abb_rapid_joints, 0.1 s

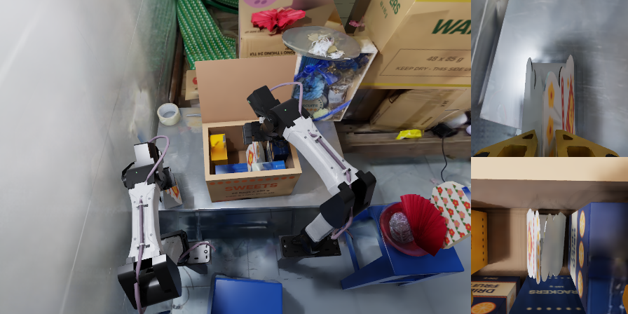R joints 29 91 96 -74 11 25, 321 -82 239, 40 3 -92, 5 -100 -1, 94. L joints 11 59 51 -60 0 -3, 220 276 142, 36 8 -93, 25 -97 1, 7. Camera -141 39 927, 49 -2 -87, -6 -100 -1
T_ROB_R: MoveAbsJ [29.4,91.2,96.2,-73.6,10.5,25.1], vmax, fine, tool0;
T_ROB_R: g_MoveTo 93.6;
T_ROB_L: MoveAbsJ [11.2,58.9,50.6,-60.0,-0.4,-3.0], vmax, fine, tool0;
T_ROB_L: g_MoveTo 6.6;

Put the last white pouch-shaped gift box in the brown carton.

T_ROB_R: MoveAbsJ [23.9,86.1,95.6,-76.1,7.7,18.7], vmax, fine, tool0;
T_ROB_R: g_MoveTo 94.0;
T_ROB_L: MoveAbsJ [9.9,60.3,60.1,-66.3,-0.7,-3.3], vmax, fine, tool0;
T_ROB_L: g_MoveTo 2.8;
